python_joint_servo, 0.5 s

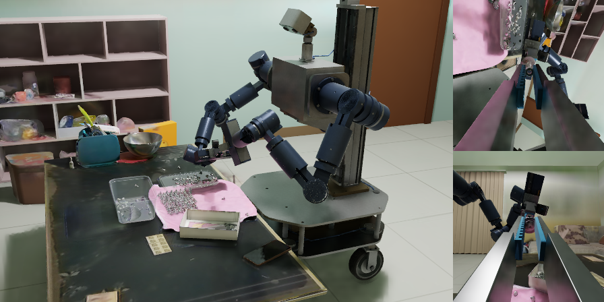R joints 148 -81 -26 48 -131 -79 27, 361 6 208, 4 88 47, 100 -4 0, 12. L joints -118 -79 132 -118 -65 74 -75, 362 61 233, -4 -88 -47, 19 -47 86, 9. Camera 958 1674 848, -33 -88 -34, -94 35 0
right.servo_j([2.574, -1.417, -0.457, 0.844, -2.286, -1.384, 0.467])
right.gripper.move(0.012)
left.servo_j([-2.067, -1.375, 2.301, -2.061, -1.140, 1.288, -1.308])
left.gripper.move(0.009)

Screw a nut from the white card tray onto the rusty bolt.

right.gripper.move(0.000)
left.servo_j([-2.062, -1.386, 2.315, -2.057, -1.120, 1.280, -1.311])
left.gripper.move(0.000)
